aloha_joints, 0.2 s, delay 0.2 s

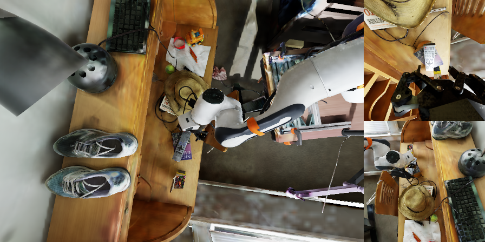R joints 5 25 7 -108 34 150 -72, 687 185 181, 25 39 -89, -82 57 2, 84. Camera 718 148 944, -1 -6 -100, -99 12 0
[0.094, 0.439, 0.121, -1.879, 0.589, 2.622, -1.256, 1.00]

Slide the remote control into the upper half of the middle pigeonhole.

[0.087, 0.456, 0.134, -1.858, 0.604, 2.641, -1.290, 1.00]
